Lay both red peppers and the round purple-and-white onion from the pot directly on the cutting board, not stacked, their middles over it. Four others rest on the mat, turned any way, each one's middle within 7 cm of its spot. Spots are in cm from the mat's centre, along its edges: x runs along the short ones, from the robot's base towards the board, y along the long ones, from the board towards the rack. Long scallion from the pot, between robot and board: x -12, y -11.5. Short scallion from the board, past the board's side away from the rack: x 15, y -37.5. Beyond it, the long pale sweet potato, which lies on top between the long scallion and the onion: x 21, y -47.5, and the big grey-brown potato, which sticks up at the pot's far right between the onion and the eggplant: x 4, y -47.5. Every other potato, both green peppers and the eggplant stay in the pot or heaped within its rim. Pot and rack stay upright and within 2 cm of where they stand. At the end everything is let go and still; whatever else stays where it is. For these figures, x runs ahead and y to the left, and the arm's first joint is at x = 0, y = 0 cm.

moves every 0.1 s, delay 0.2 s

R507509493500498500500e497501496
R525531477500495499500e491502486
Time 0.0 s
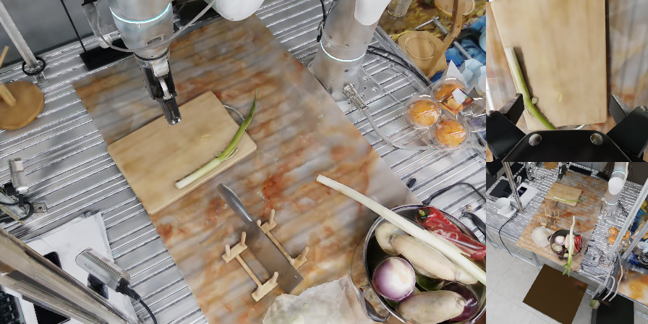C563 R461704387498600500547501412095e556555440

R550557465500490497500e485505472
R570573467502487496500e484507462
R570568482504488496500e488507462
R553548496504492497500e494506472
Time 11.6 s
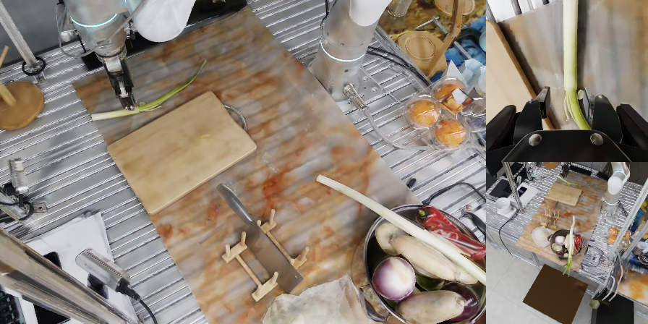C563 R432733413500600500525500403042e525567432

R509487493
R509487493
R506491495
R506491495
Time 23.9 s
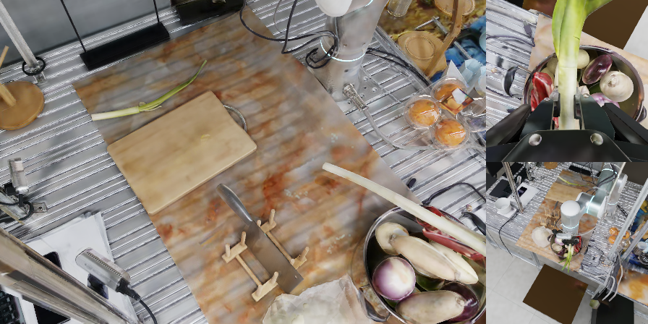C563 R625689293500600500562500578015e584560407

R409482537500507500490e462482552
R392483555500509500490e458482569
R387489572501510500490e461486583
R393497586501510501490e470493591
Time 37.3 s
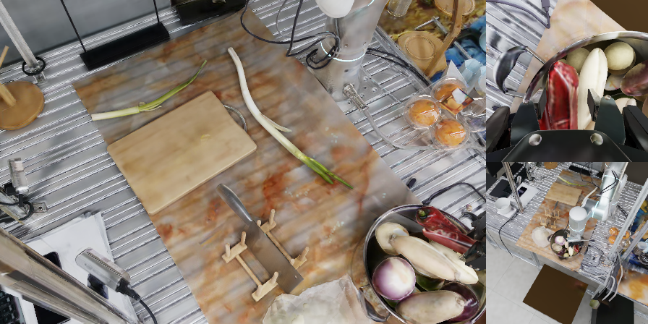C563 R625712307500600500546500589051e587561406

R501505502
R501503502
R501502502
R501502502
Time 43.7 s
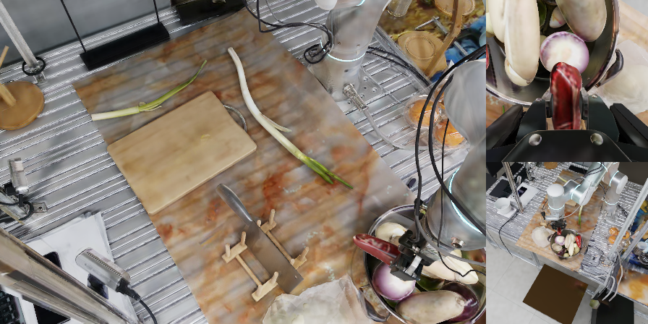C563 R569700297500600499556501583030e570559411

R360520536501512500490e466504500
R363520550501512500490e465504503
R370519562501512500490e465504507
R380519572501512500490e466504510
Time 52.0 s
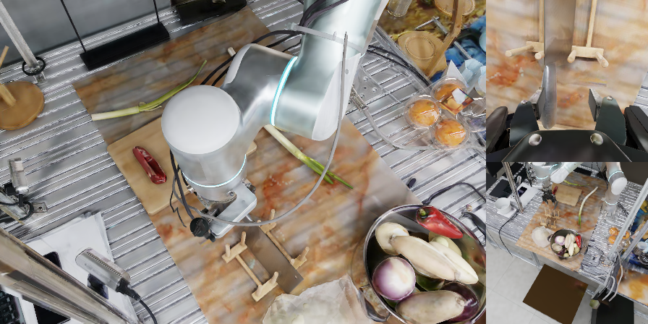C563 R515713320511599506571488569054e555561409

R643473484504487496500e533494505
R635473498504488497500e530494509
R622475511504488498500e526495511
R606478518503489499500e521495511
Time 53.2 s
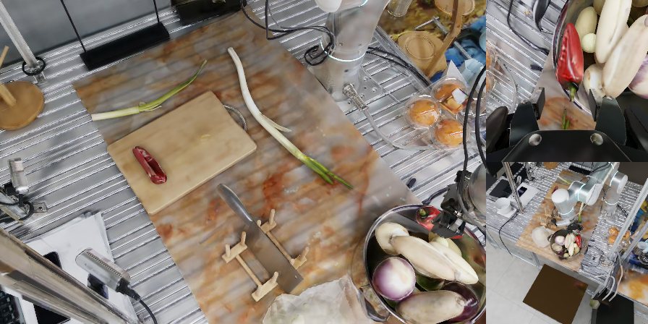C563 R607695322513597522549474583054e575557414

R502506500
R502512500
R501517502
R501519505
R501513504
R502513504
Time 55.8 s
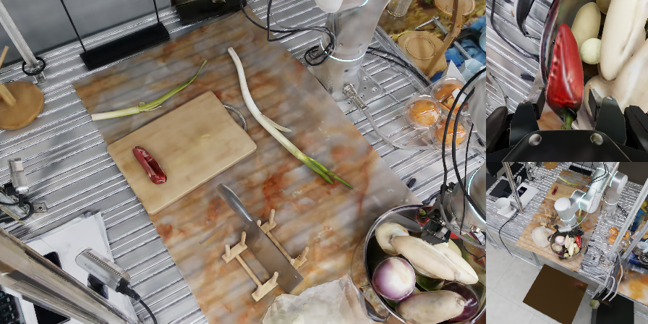C563 R609713323513597522550474583054e578560407

R501504503
R502505502
R502505503
R501506503
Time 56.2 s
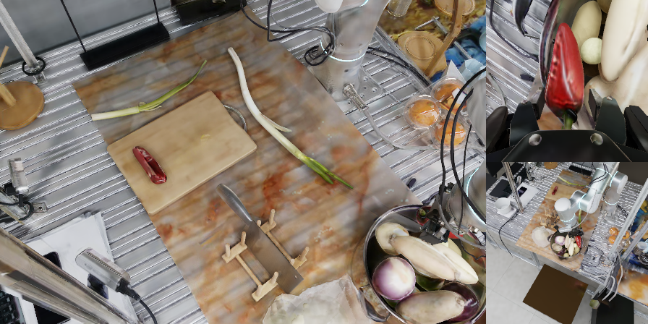C563 R609713324514597522550474583054e578560407

R501505503
R501504503
R501503502
R501502502
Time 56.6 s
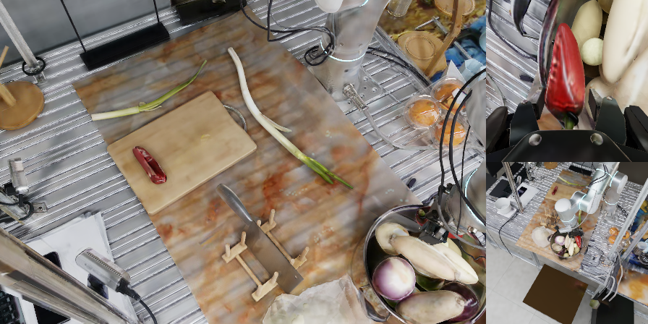C563 R610715324513597522550474583054e578560407

R501502502
R501502502
R501502501
R501502501
R501501501
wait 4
R501501501500500500460
R500501501500501500460
R500501501500501500460
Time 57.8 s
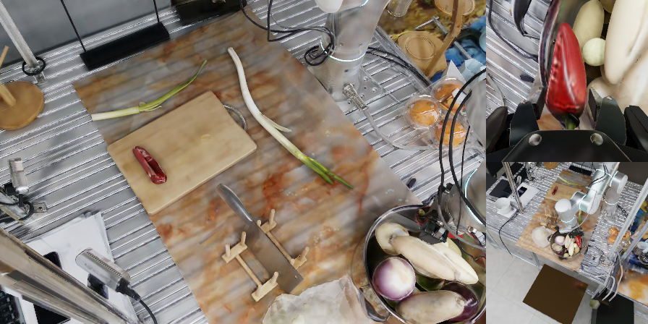C563 R610715324513597522549474583054e579560406

R500501501500500500460
R499500501500500500460
R499500500500500500460
hold
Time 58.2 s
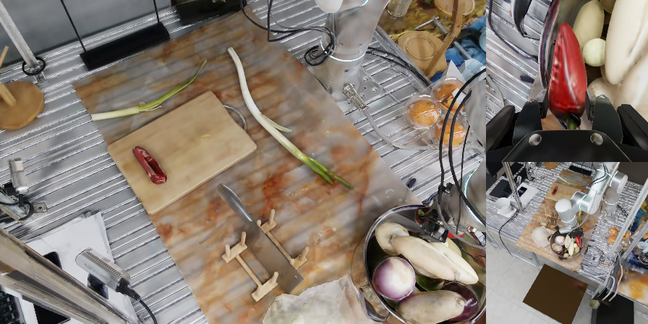C563 R610715324514597522550474583043e579560407

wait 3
R499494500
R499488500
R499484500
R500488499
R500487498
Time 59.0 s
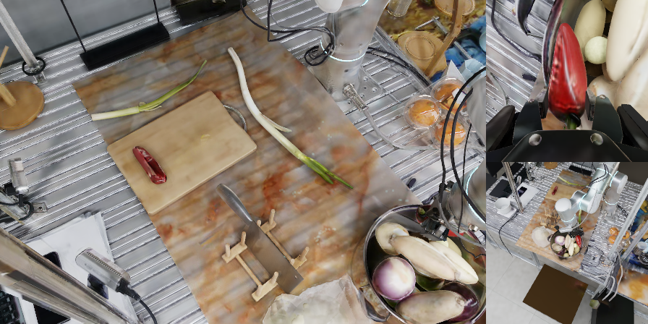C563 R610712325513596523550474583043e578559408

R499485498
R499482496
R498482495
R498485496
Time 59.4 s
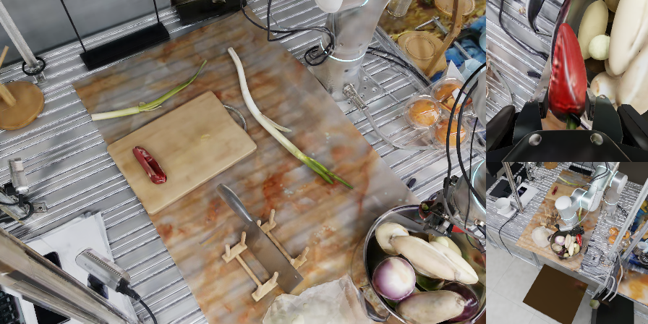C563 R610708326514596523550473583043e577558411

R498485496
R498484497
R498482496
R497485496
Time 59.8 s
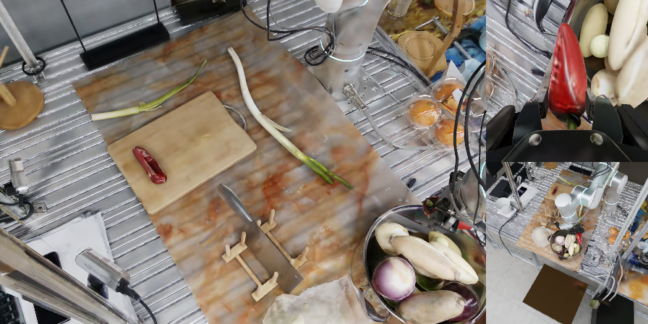C563 R610702326514596523549473583043e576558413

R497486496
R497486497
R498490496
R498494495
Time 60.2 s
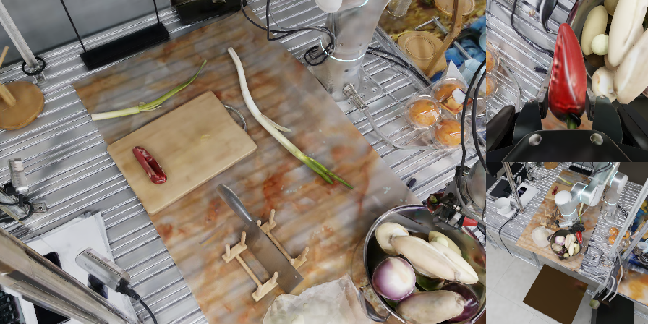C563 R610697326514596523549473583043e575557415

R497498497
R497499498
R497499498
R497499498
R497499498
R497499498
R498499498
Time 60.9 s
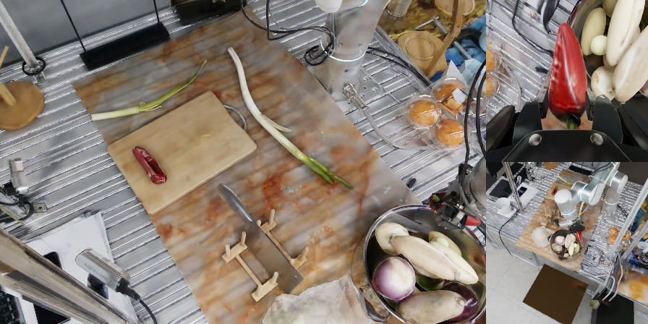C563 R610696325514596522549474583043e575557416

R499499499
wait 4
R495500499e499500500
R479503496499502500490e495499503
R457506494497504499490e489498507
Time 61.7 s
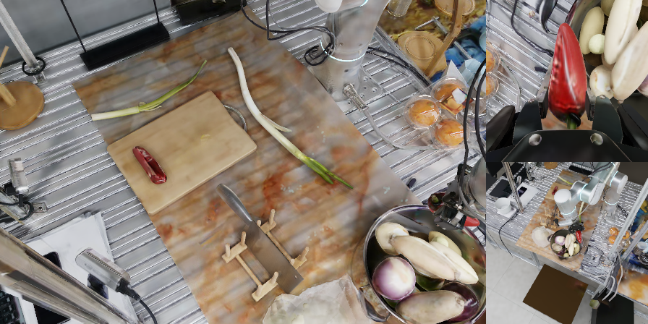C563 R609696325514597522550474583043e574557417

R433510496496506498490e484497512
R412513502495508499490e482496517
R397516511494510499490e481496522
R386518524494511500490e481496526
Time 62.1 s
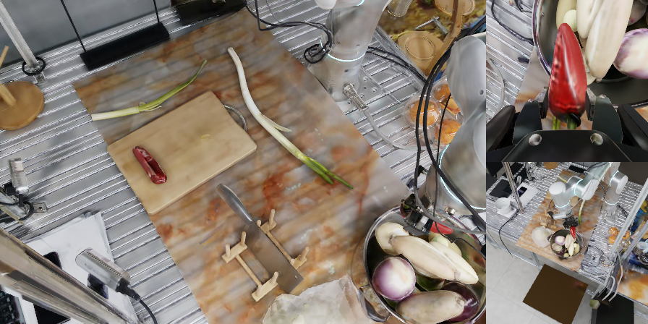C563 R586699321517598514553479582043e570556421

R379521539494512501490e484496529
R380521554493512502490e489496532
R386521569494512503490e494497535
R392522584495513503490e499497535
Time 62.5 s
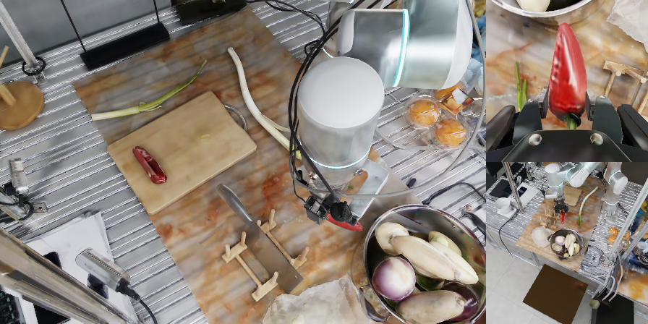C563 R540705331516599500563490577043e564554431

R407521593495513504490e505498533
R424520598496512505490e510498531
R441518598497510505490e514499527
R455517595498510505490e515499522
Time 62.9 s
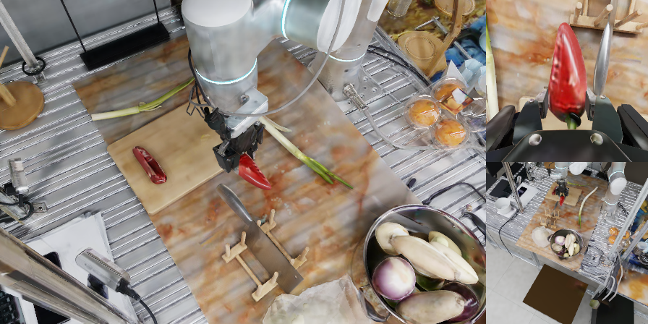C563 R500711363508599489573502568043e565554443

R469515586499510504490e516500518
R481513573500508503490e515500513
R489509554500505503490e512500509
R496506533500503502490e508500506
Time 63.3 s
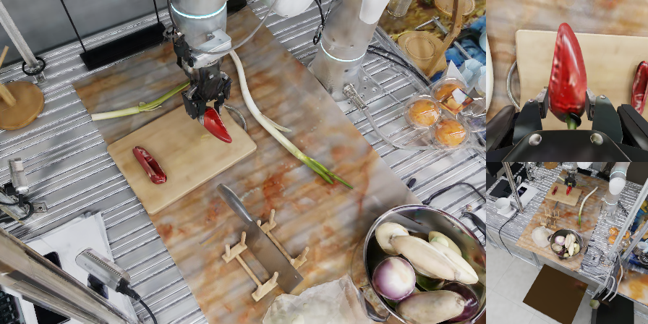C563 R485716396500599486580509559043e570553451

R501503514e504500502
R502502504
hold
hold
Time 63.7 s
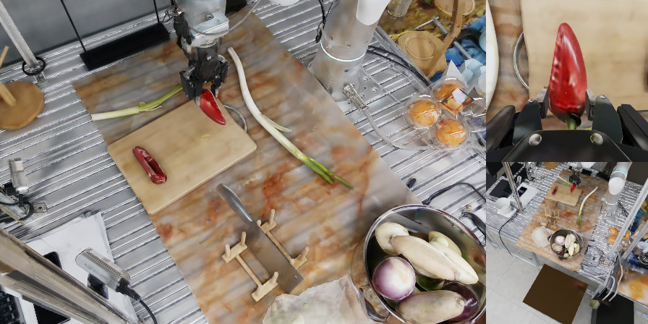C563 R484717404497599486581510557043e572553453

hold
hold
R500506500
R500512500
R502517501
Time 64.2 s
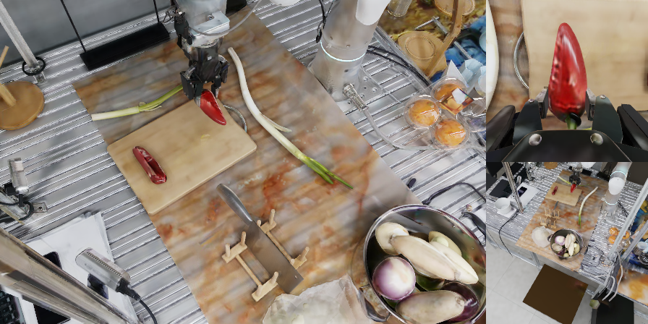C563 R483717404497599485581511557043e571553452

R504516502
R504516501
R503516500
R504518501
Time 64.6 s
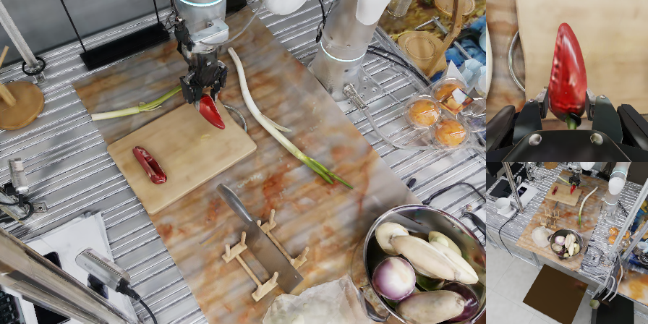C563 R483723404497599485581511557043e566553448

R504518502
R504515502
R504514501
R503515500
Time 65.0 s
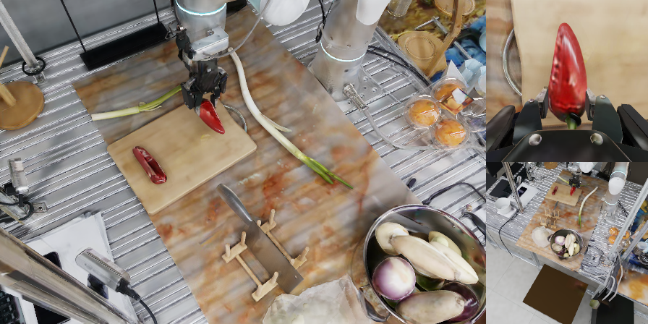C563 R483729404497599485581511557043e560554443

R503515500
R504513501
R503511500
R503509499e489503498
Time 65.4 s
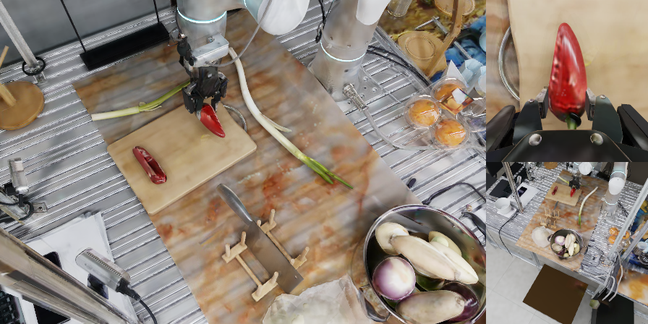C563 R483733404497599485581511557043e555555440

R503508499e489503500
R502507499
R502507499
R501505499500500500524
